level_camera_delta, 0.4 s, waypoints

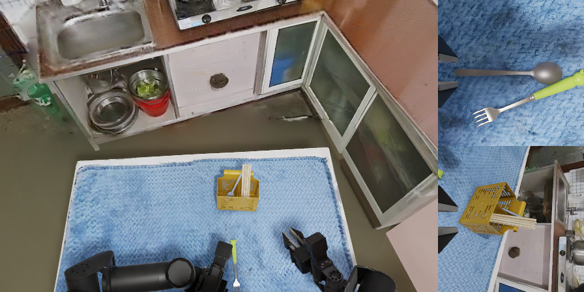R 207 1049 285, -41 50 77, 89 0 47, 18. L -26 1220 156, 2 100 6, 94 0 -34, 23. Camera 1285, -1 87 50, 100 1 0

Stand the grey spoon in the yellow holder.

R500500500500500500501 L503553511494500503501
